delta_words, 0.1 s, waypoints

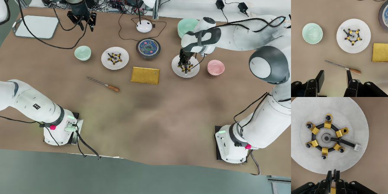R 252 939 657, -22 97 -7, 24 -2 -97, 12. L -301 660 683, 0 100 0, 100 0 -7, 46. Camera 1044, 1 92 40, 100 -1 0

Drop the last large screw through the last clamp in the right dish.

R right 55 near 10 cw 11 tipleft 11 close 12 L right 0 cw 1 close 1
